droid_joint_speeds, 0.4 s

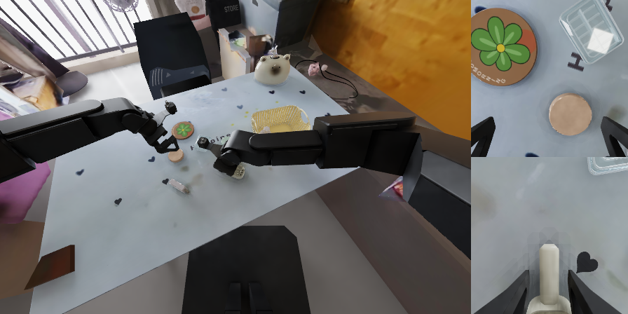R joints -55 14 95 -97 -57 -20 62, 456 77 21, 13 31 -94, 92 -39 0, 36. L joints 57 -58 -80 95 68 -10 -56, 542 274 68, 20 -22 -95, -75 -67 0, 99. Torso joints 100. Base. Camera 217 24 502, 50 2 -87, -1 -100 -2

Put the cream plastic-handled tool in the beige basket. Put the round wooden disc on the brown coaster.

[0.00, 0.00, 0.00, 0.00, 0.00, 0.00, 0.00, 0.64, -0.10, -0.14, 0.01, 0.20, -0.01, 0.14, 0.08, 0.00, 0.000, 0.000, 0.000, 0.000]
